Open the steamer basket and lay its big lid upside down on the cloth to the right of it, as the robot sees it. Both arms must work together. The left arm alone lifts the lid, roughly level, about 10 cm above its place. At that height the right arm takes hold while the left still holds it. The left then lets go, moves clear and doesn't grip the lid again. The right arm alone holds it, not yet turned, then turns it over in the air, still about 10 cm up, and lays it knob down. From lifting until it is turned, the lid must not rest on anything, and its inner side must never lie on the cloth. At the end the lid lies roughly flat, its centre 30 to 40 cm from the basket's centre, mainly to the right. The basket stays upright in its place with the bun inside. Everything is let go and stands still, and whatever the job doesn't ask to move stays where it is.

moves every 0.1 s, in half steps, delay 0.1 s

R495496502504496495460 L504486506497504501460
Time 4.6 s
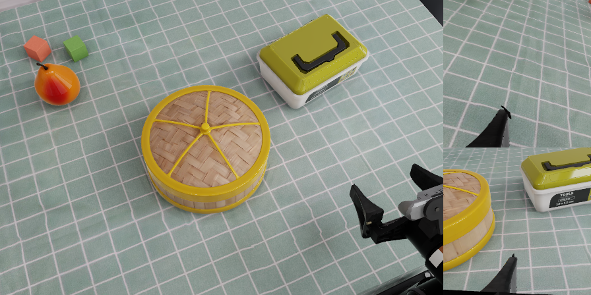C561 R564665329471531591595504529100 L426667263462537585584475549100

R491492507507492488460 L509474510496508500460
R480484511514484478468 L514450523490516502460
R474478515519478471488 L519432537488522502473
R477480512517482477500 L517446531490518502486
R480480511519484476500 L516446538490518502500
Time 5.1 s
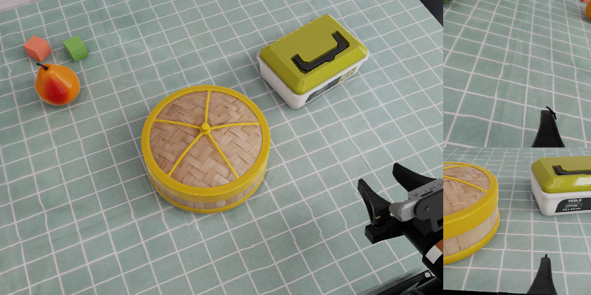C561 R561664330467529590593494537055 L428659266469541586587477543042

R477478512520484474500 L518448545486520503500
R477480512519484476500 L518448545486520503500
R476478511521482476500 L521448553487520505500
R473476512522482475500 L525450559487522505500
R474480510521482476500 L523456558488520503500
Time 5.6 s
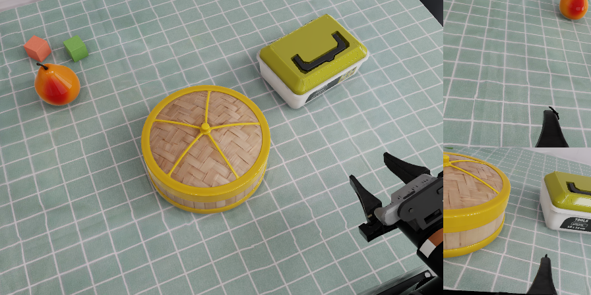C561 R557661333461526589586476545055 L431649274479548585593482533041

R472478510522482475500 L523458562489520504500
R470478509524482475500 L527462568488520503500
R473480508523482477500 L530468565488520503500
R470478509523482477500 L536472568488520503500
R468480508524482475500 L537476571489522504500
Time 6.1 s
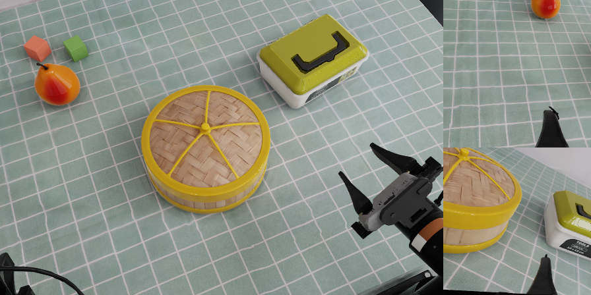C561 R552658335455522587575457550055 L436640286489554583597486522041

R471482507523482477500 L536480568489520504500
R469480506525482478500 L539484571491520507500
R467480505525482478500 L547488573489522504500
R468482504525482478500 L544492569489520504500
R468482504525482478500 L546496570491520507500
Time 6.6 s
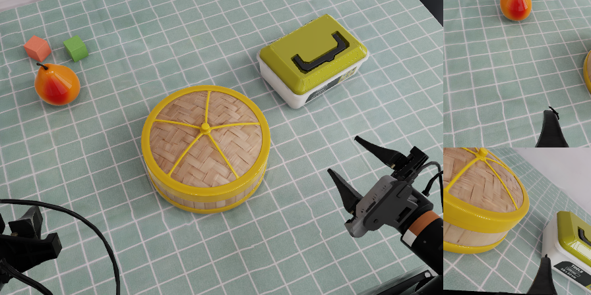C561 R546655336448517584560438550055 L443637301499561579599491508041

R466484503525482478500 L552500571489520504500
R468484504525484478500 L554502567491520505500
R466484503525484478500 L556508566491520505500
R464484502527484479500 L561512566491520505500
R466482503525486482500 L560512563491518505500
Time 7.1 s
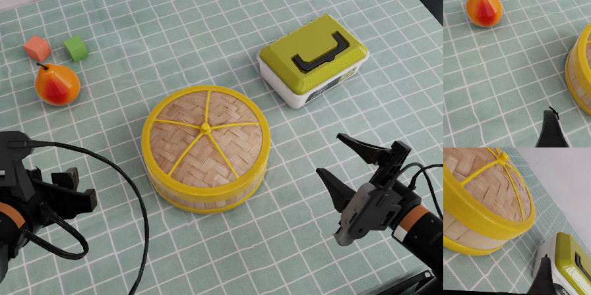C561 R540654336441515579542422546055 L453638315507567574600495496041

R468480504527488483500 L563518560491518505500
R469482502527488483500 L566522559491518505500
R471484503525488482500 L565522556491518505500
R471484503525488482500 L567526553491518505500
R469486502527488483500 L569530552493520506500
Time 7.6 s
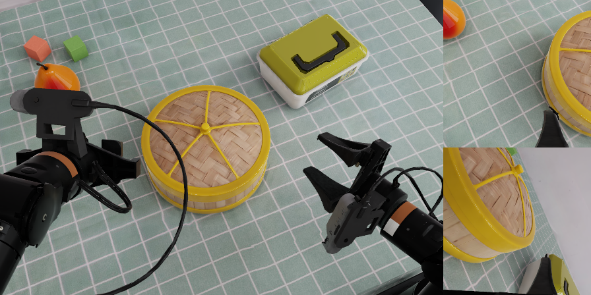C561 R534653336435512575528412538055 L463642325512571569599497486041

R467484501526488485500 L569530547493520506500
R469484502526488485500 L572534544494518504500
R470486500526488485500 L576536541494518504500
R470488500526488485500 L573538538494518504500
R475486498521490492500 L552526525495512502500
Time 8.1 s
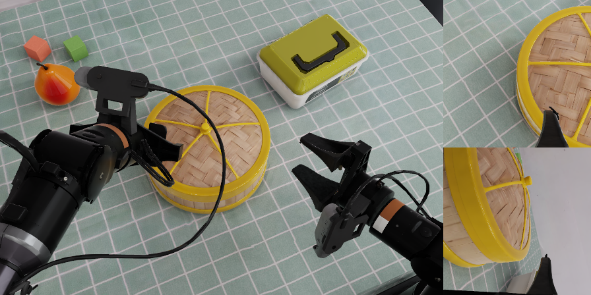C561 R528652335429509570511404524055 L478650336518575564596500473041

R477486499519490491500 L544522519495510502500
R477488499519490491500 L541520516497510503500
R476490496519490491500 L543520516497510503500
R477488497518492493500 L539520515497510501500
R479488498516492494500 L534516512497508501500
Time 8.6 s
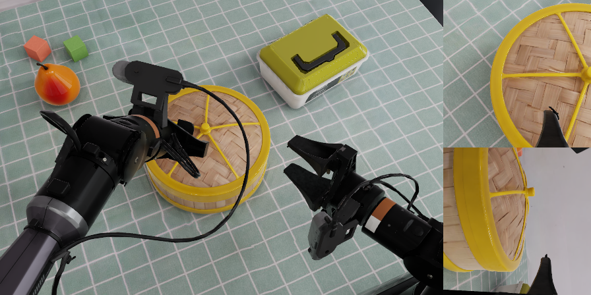C561 R524652334426507566502401513055 L484654339520577560594501467041

R487490501511496496500 L523510508
R488490502510496498500 L522508505
R487490501510496498500 L522508505498504499500
R486490498512496498500 L524508506
R486490498512496498500 L524510506499506502500
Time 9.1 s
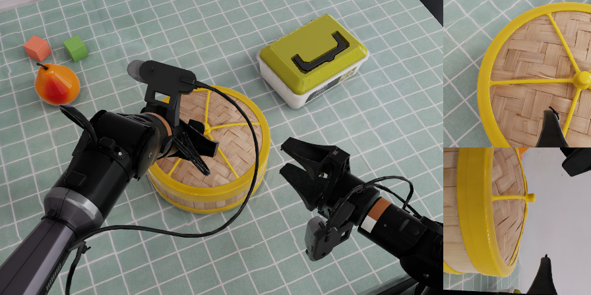C561 R523652334424507565499400509055 L487656340521578559594501465041

R487490501510496498500 L524510504
R490492502507498499500 L520506504
R493492501 L514502502
R495490502 L510500502
R495490502 L508500501
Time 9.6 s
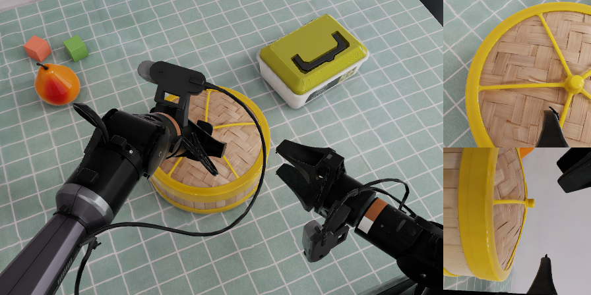C561 R521652333423506564496400505055 L490658341522578558593501464041

R495490502 L506500501
R495492502 L506500501
R497494501 L506500501
L504500502
hold
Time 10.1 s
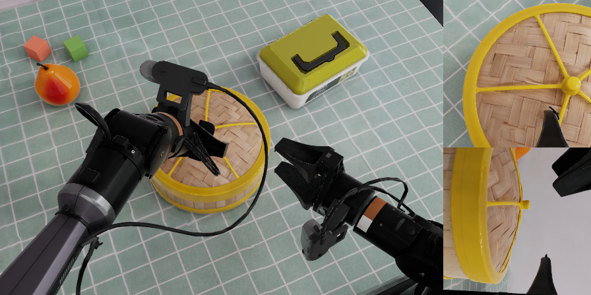C561 R520650333423505564497400503055 L490658341522578558593501463041

hold
hold
L508512517
L515522531498502499500
L514522528
L512526523498502499492
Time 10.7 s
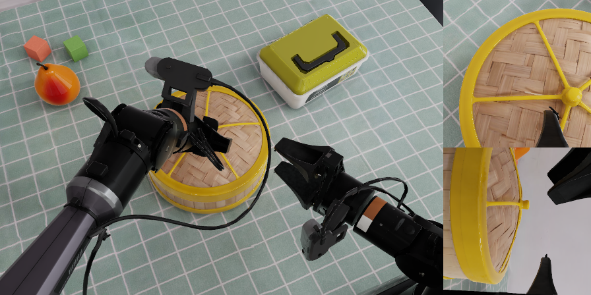C561 R520650333423505564497400503055 L492660344522578558593502463041

L509522519499500497492
L509520519
L509518519
L509512519
L506504516
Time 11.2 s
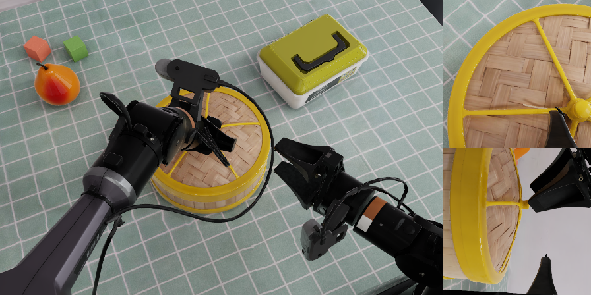C561 R520650333423505564497400503055 L493666347522580556592502462033

L505504513
L505504513
L505508513
L505510513
L504504511
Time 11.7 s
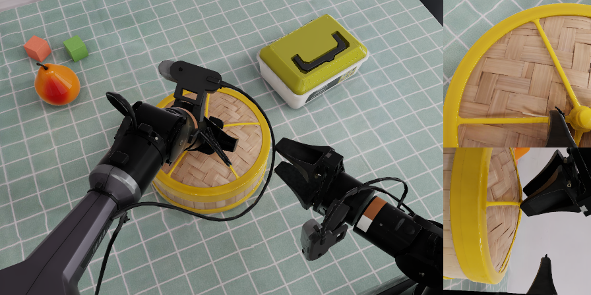C561 R520650333423505564497400503055 L494668348522580556592502462033

L503500508
L501496507
L501494507
L502496505
L502496505
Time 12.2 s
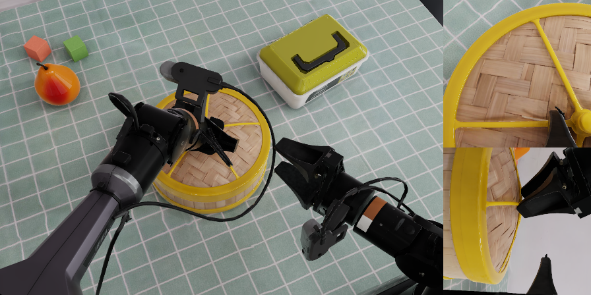C561 R520650333423505564497400503055 L494669349522580556592502461033

L500496504
hold
hold
hold
hold
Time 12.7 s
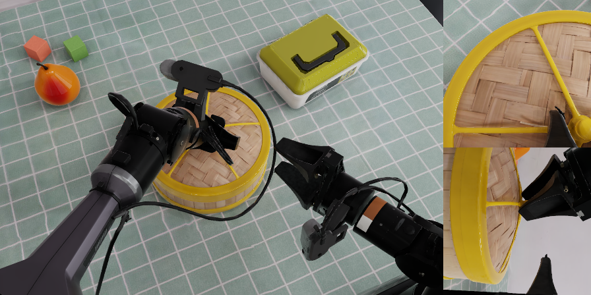C561 R520650333423505564497400503055 L495668350523579557592501462033

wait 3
L500498500500500500466
L500498500500500500466
L500498500500500500481
L500500500499500502488
L500500500499500502488
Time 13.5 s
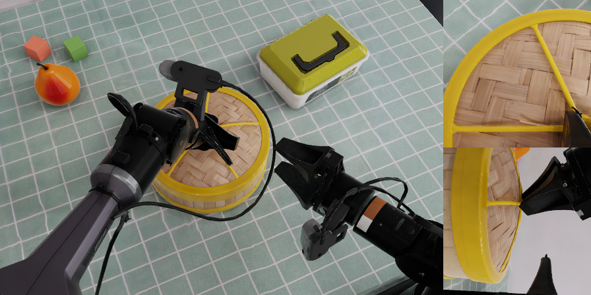C561 R520650333423505564497400503055 L495668350523579557592501462013

L500500500499500502488
L500486500
L500474500
L500436500
L502404501
L502382501
L503374499
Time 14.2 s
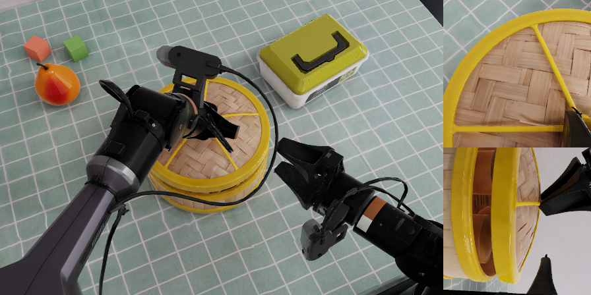C561 R520650333423505564497400503055 L494659350522580557593501463013

L504392495
L505416493
L506456492
L508486492
L509500495
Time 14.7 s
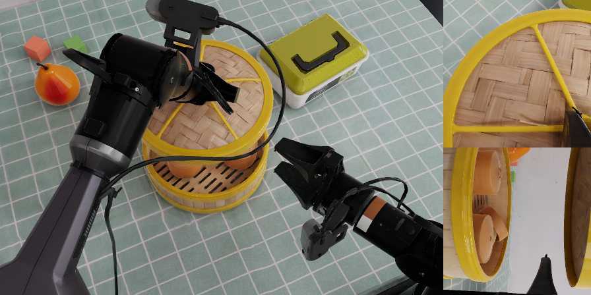C561 R520650333423505564497400503055 L494640351522579558593501463013

L510502498
L510496498
L511492496
L508492497
L508496497
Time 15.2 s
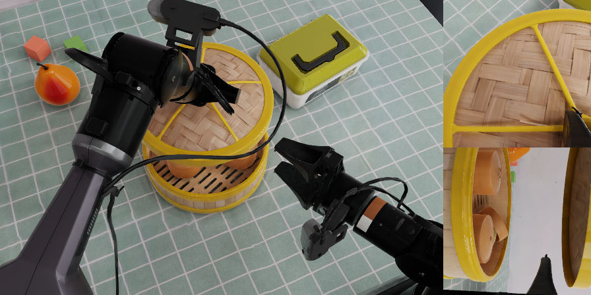C561 R520650333423505564497400503055 L494641351522579557593501463013

L503496499
hold
hold
hold
hold
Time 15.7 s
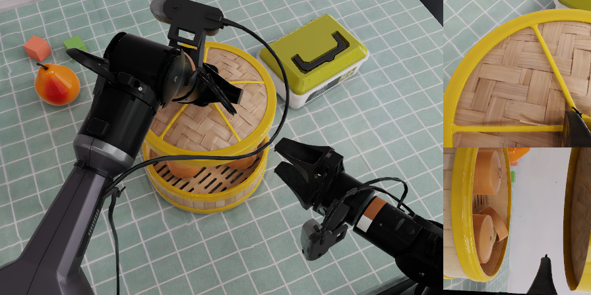C561 R520650333423505564497400503055 L495641350522579557593501462013

R486490513505500504500
R474482524507500509500
R471476527508500512500
R472474525510500513492
R475482522509498510492
R479486517508498508500
